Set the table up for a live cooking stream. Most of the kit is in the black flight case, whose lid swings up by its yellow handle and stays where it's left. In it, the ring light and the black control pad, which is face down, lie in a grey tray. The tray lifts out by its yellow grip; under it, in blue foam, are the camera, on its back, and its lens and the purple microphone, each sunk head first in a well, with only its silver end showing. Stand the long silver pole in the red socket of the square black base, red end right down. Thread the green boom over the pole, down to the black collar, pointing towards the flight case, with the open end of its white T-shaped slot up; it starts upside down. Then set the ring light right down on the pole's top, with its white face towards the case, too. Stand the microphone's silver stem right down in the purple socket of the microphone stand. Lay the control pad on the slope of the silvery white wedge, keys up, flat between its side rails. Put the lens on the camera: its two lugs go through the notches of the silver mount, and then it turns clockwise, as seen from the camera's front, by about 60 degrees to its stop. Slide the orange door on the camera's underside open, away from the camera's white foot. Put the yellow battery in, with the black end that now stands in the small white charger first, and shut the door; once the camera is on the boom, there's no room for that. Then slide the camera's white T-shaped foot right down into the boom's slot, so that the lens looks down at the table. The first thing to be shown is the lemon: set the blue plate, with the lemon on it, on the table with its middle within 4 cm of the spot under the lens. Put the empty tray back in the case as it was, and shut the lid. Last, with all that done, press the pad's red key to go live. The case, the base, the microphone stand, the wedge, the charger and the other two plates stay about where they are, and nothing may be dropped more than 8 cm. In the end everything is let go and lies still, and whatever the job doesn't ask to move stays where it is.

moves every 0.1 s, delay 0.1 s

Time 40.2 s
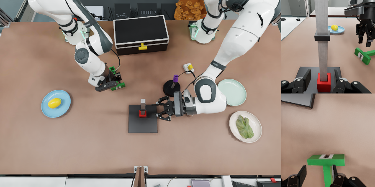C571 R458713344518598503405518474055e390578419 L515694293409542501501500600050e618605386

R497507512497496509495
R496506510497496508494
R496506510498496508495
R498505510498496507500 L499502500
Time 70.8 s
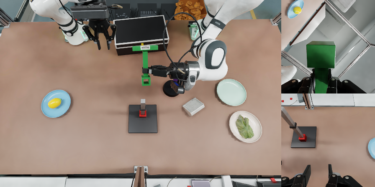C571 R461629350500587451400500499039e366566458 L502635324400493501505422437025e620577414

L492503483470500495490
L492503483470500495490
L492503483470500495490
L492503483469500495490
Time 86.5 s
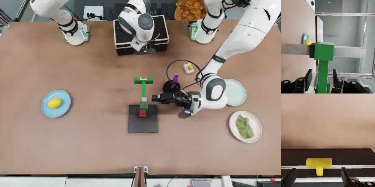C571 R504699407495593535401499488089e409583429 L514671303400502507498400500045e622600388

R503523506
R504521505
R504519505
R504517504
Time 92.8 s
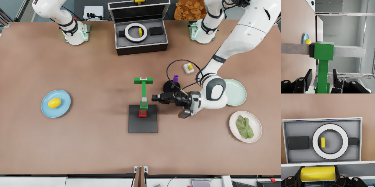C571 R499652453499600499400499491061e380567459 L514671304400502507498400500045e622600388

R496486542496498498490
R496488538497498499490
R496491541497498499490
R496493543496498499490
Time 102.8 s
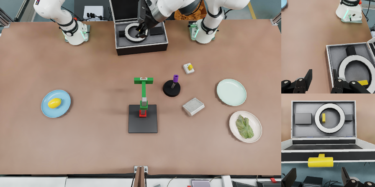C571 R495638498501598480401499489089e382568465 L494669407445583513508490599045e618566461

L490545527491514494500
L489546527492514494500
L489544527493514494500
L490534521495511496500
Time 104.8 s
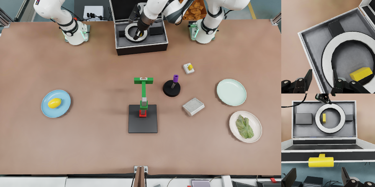C571 R495638498502598481401500489089e382568465 L491696425461591511534503594045e607569444

L495502503
L496502502
L497500501
L497499500
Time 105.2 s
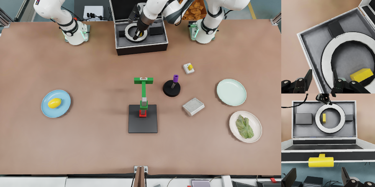C571 R495638498502598481401500489089e382568465 L490697425461591511535504594045e607569443

L497498500
L498498500
hold
hold
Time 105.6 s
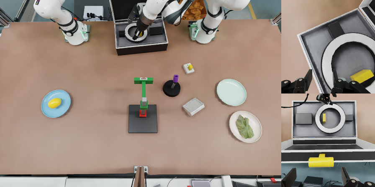C571 R495638498502598481401500489089e382568465 L489697425460591511535504594045e606570442

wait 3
L496511504
L492521507501500500500
L490527508
L491526507503500500500
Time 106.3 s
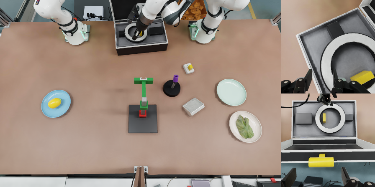C571 R495638498502598481401500489089e382568465 L488700427461591511535504594045e604571440

L491524505
L490519502
L490515500
L492512500
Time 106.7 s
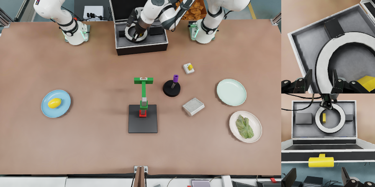C571 R495638498502598481401500489089e382568465 L486706428461591513535502594045e600574434

L493510500
L494508500
L495508499
L495508499
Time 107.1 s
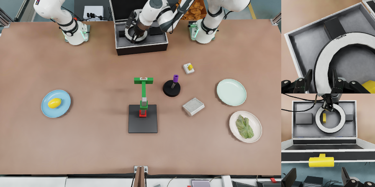C571 R495638498502598481401500489089e382568465 L485710429461591513535501594045e596576431

L496507499
L497505499
L498502498
L498501498
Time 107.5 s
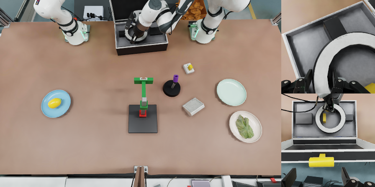C571 R495638498502598481401500489089e382568465 L484711429461591514535501594045e595577431

L499500497
L499500498
hold
hold
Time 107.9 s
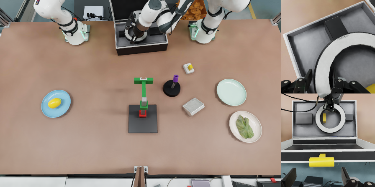C571 R495638498502598481401500489089e382568465 L483711429461591513535502594045e595577431

hold
L500500500500500500460
L500500500500500500460
L500500500500500500460
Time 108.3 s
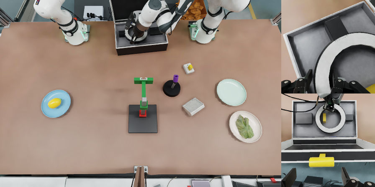C571 R495638498502598481401500489089e382568465 L483711429461591513535502594030e595577431

L500500500500500500469
L500500500500500500469
L500500500500500500469
hold
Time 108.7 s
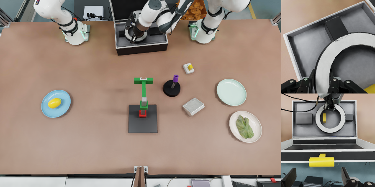C571 R495638498502598481401500489089e382568465 L483711429461591513535502594030e595577431

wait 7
R491501488 L500485500
R483502475501499500500 L500471500
R475502462 L501456500
R475501460 L504457500
R471501457499499497500 L509453498499500499490
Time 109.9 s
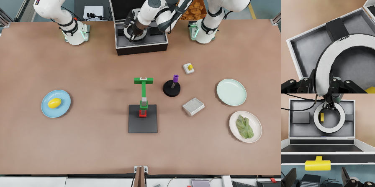C571 R493638494499599484401497488089e379567466 L481706429460590513535502594030e597576432

R469502457499499496500 L512452497498501498490
R467503453500498496500 L514451497497502498490
R473503459499499496500 L513459497497502498490
R472504458499499496500 L516463493495504498490
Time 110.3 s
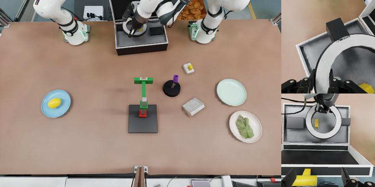C571 R485638483499599485401496486089e369566468 L481694428460591512535503594030e603571439

R472505458500499496500 L519468490493506497490
R470506455500499497500 L522469486491507497490
R474505461500500497500 L520475488493506497490
R473504460500500496500 L522476485491507497490
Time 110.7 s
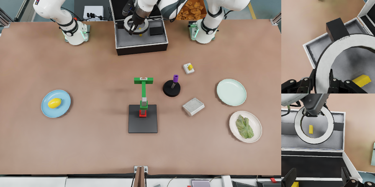C571 R479639473499599485401496484089e360567469 L484686425462592507539509592030e608569447

R472505459500499496500 L525478483489508496490
R469505455500499496500 L529479479486509496490
R473505462500499496500 L528483481487508496490
R473505462500499496500 L530483479486508495490
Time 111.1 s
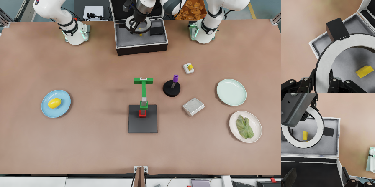C571 R471639461498599487402496483089e352568471 L488680421463593501545517588030e613567454

R472505462500499496500 L531483477486508494490
R470505458501499496500 L533481475484509494490
R474505464501499496500 L529484478487508495490
R473505463500499496500 L529483478486508494490
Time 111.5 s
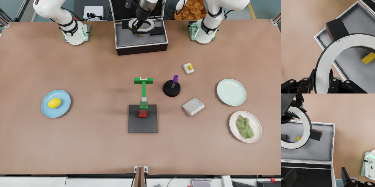C571 R464639450499599488402496481089e345570472 L492675415465593492552526581030e616567460

R472506462500499496500 L529483477486508493490
R470506458500498497500 L529481474485509493490
R474505464500499497500 L526484478487507494490
R473505462499499497500 L525483477487507493490
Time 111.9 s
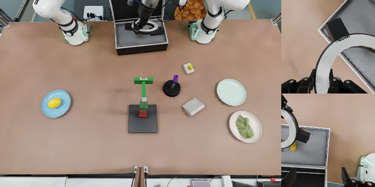C571 R459640442499600490402497480089e341571473 L495672410467593484558533575030e618567464

R471505461498499497500 L525483476486508492490
R468506456498498497500 L525481473485509491490
R471505461497498498500 L522483477488507492490
R470505460497498498500 L520482477488507492490
